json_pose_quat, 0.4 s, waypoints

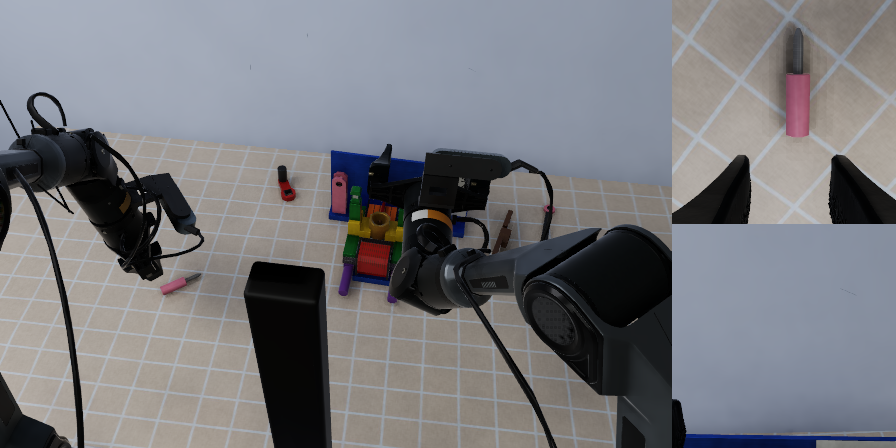R 451 -78 202, 100 4 -7, 3 -100 -3, 99. L 322 292 73, 13 -12 -98, -77 -63 -2, 33. Camera -191 -49 766, 67 10 -74, 15 -99 0
{"right": {"position": [0.451, -0.078, 0.202], "rotation": [0.023, -0.732, -0.001, -0.681], "gripper": 0.099}, "left": {"position": [0.322, 0.292, 0.073], "rotation": [0.028, 0.900, -0.427, 0.084], "gripper": 0.033}}

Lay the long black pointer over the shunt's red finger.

{"right": {"position": [0.472, -0.177, 0.280], "rotation": [0.056, -0.638, -0.100, -0.761]}, "left": {"position": [0.320, 0.289, 0.068], "rotation": [0.036, 0.898, -0.431, 0.079], "gripper": 0.034}}
